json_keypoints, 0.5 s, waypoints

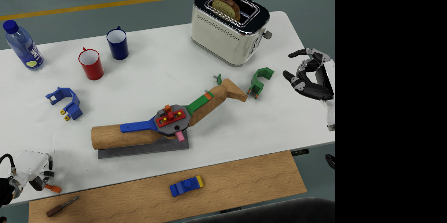R 417 -287 378, 37 81 45, 79 -53 32, 32, tips -59 123 176, -65 178 194, -64 126 142, -82 132 131, -102 138 120. L 390 346 12, -7 -25 -97, 97 -25 0, 23, tips 20 125 183, 21 186 193, 28 136 142, 50 141 136, 71 145 129. Camera 98 30 867, 46 -8 -89, -17 -99 0
{"right": {"points": [373.0, -385.0, 324.7, 396.9, -273.3, 369.9, 438.1, -301.1, 386.5], "thumb": [-58.7, 123.4, 175.9], "index": [-64.7, 178.1, 194.0], "middle": [-63.5, 126.5, 142.2], "ring": [-82.5, 131.8, 130.6], "little": [-101.6, 137.5, 119.9]}, "left": {"points": [398.5, 376.3, 128.1, 411.4, 340.8, 12.2, 369.6, 351.3, 12.3], "thumb": [19.7, 125.4, 183.1], "index": [21.4, 185.7, 193.1], "middle": [28.3, 135.8, 142.4], "ring": [49.7, 140.7, 135.6], "little": [70.7, 144.9, 128.9]}}

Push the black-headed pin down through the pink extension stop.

{"right": {"points": [373.1, -385.0, 324.7, 395.2, -272.1, 369.1, 439.7, -302.2, 387.1], "thumb": [-58.6, 124.2, 175.6], "index": [-64.7, 177.9, 194.0]}, "left": {"points": [398.7, 377.3, 125.3, 400.6, 344.6, 9.4, 381.2, 349.4, 9.4], "thumb": [19.8, 128.2, 182.7], "index": [21.6, 179.2, 192.4], "middle": [28.2, 135.8, 142.3], "ring": [49.6, 140.7, 135.5]}}
